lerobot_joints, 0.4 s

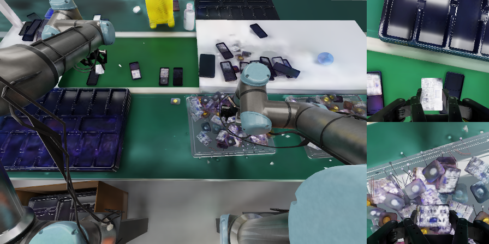R joints 85 -85 130 -139 -94 8, 440 -229 60, 7 -8 -99, 22 97 -6, 65. L joints 89 -51 75 -114 -90 -12, 728 417 79, 0 0 -100, -18 98 0, 42. Camera 75 2 741, 46 -1 -89, 0 -100 1
{"right_j1.pos": 85.5, "right_j2.pos": -85.3, "right_j3.pos": 130.0, "right_j4.pos": -139.0, "right_j5.pos": -94.3, "right_j6.pos": 8.0, "right_grip.pos": 74, "left_j1.pos": 88.7, "left_j2.pos": -51.1, "left_j3.pos": 75.0, "left_j4.pos": -113.8, "left_j5.pos": -90.0, "left_j6.pos": -12.2, "left_grip.pos": 48}

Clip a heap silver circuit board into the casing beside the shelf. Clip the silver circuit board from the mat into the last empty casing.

{"right_j1.pos": 85.5, "right_j2.pos": -85.3, "right_j3.pos": 130.0, "right_j4.pos": -139.1, "right_j5.pos": -94.3, "right_j6.pos": 8.0, "right_grip.pos": 28, "left_j1.pos": 93.9, "left_j2.pos": -40.5, "left_j3.pos": 63.6, "left_j4.pos": -113.1, "left_j5.pos": -90.0, "left_j6.pos": 4.0, "left_grip.pos": 1}
